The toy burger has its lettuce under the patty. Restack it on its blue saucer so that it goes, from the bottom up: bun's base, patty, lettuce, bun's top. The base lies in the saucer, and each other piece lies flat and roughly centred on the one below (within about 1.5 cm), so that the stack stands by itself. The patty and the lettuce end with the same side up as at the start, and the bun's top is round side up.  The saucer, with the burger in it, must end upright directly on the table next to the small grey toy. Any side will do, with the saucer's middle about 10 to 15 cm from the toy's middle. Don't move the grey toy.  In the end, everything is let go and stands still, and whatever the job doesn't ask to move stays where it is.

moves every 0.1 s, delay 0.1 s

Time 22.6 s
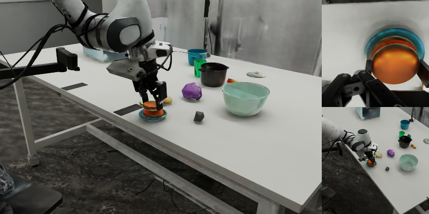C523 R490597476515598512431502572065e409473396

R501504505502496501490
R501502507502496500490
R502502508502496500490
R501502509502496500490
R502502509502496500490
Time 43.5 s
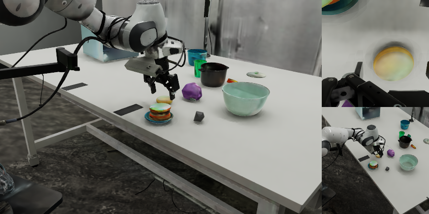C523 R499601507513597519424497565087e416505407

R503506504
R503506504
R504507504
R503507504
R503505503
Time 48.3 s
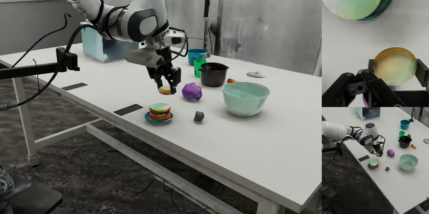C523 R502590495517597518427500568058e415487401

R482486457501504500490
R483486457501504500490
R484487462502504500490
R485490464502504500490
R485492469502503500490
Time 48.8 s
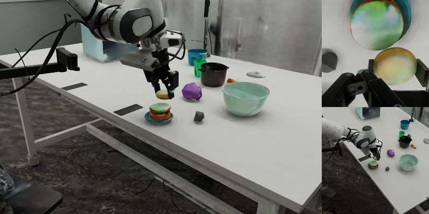C523 R500589481518597517429501571058e413476395

R486494473502503500490
R487494478
R489493482
R491491486
R492493490
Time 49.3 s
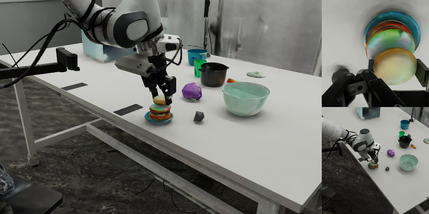C523 R498591473517597516431500573058e412472392

R493495493
R493497495
R494498496502501499490
R494497497
R495495498
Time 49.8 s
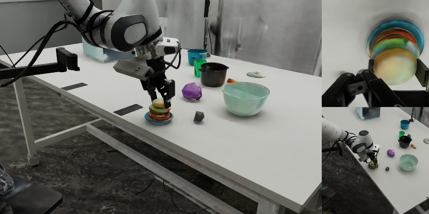C523 R497592472518597516431500573058e411471391

R495495498
R495495498
R495495498
R495495498
R495495498
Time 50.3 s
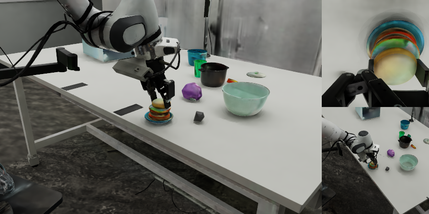C523 R497592471518597517432500573058e411470391

R497495500
R499496501
R500497502
R501498502
R502500502
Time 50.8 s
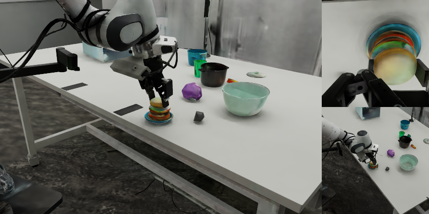C523 R495591471518597518432500573058e410469390

R502501501
R502501501
R502501501
R501501501
R501501502
R501501502
R501501502
R501501501
R501503501500500500529
R501506501500500500529
R502506501500500500529
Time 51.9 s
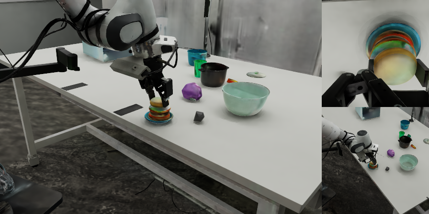C523 R496591471518597518432500573064e410469391

R502505501500500500523
R501500501500500500514
R501496501500500500506
R500483500
R498470498
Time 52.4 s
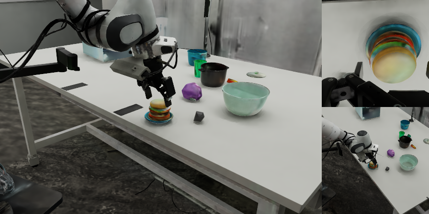C523 R496591471518597518432500573087e409468390

R495448495
R491432491
R488444489
R487463488
R487485488498500502500
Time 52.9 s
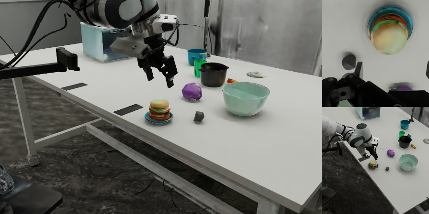C523 R497572472521596520432500573087e406462387

R489500489498500502500
R491505491498500502500
R493503493
R497498496
R499495498
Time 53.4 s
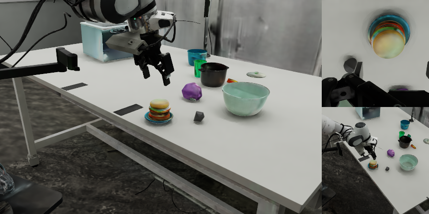C523 R494573469519597518432500573087e404460385

R500494499
R500496500
hold
hold
R501502500
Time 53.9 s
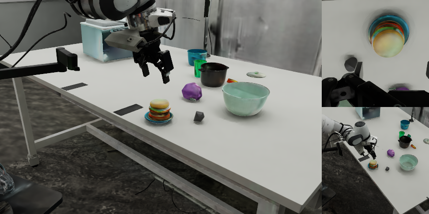C523 R494571469519597518432500573087e403459384

R501502500
R501502501
R501501501
R501501501
R501501501
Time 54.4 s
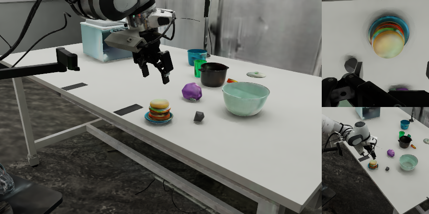C523 R493572469519597518432500573087e403459384

R501501501
R501501501
R501501501
R501501501
R501501501
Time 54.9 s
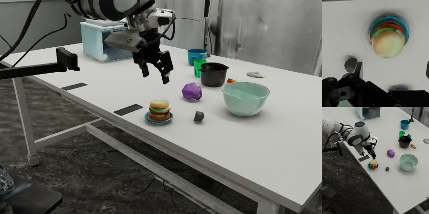C523 R493572469519597518432500573087e403459384

R501501501
R501501501
R501501501
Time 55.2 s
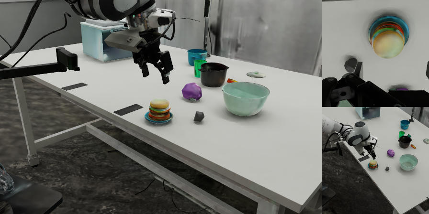C523 R493572469519597518432500573087e403459384

R501501501
hold
hold
R502500501
done
